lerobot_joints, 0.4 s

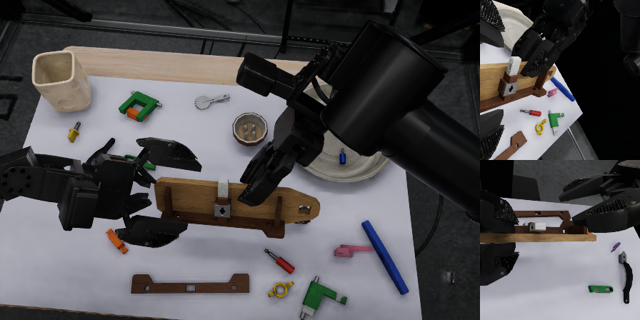R joints -69 -24 61 -101 -22 81 79, 371 25 157, -39 51 -77, 89 -2 -46, 12. L joints 79 98 59 -124 31 -16 -34, 341 98 189, 9 -87 -49, -86 18 -47, 82. Camera 155 21 759, 41 3 -91, 7 -100 0
{"right_j1.pos": -68.8, "right_j2.pos": -24.0, "right_j3.pos": 60.6, "right_j4.pos": -101.2, "right_j5.pos": -22.4, "right_j6.pos": 81.4, "right_j7.pos": 79.4, "right_grip.pos": 15, "left_j1.pos": 79.0, "left_j2.pos": 98.2, "left_j3.pos": 59.3, "left_j4.pos": -123.9, "left_j5.pos": 31.0, "left_j6.pos": -16.5, "left_j7.pos": -34.2, "left_grip.pos": 100}

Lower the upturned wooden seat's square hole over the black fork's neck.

{"right_j1.pos": -71.5, "right_j2.pos": -24.9, "right_j3.pos": 61.7, "right_j4.pos": -95.0, "right_j5.pos": -30.6, "right_j6.pos": 84.7, "right_j7.pos": 80.1, "right_grip.pos": 0, "left_j1.pos": 79.0, "left_j2.pos": 98.2, "left_j3.pos": 59.3, "left_j4.pos": -123.9, "left_j5.pos": 31.0, "left_j6.pos": -16.5, "left_j7.pos": -34.2, "left_grip.pos": 100}
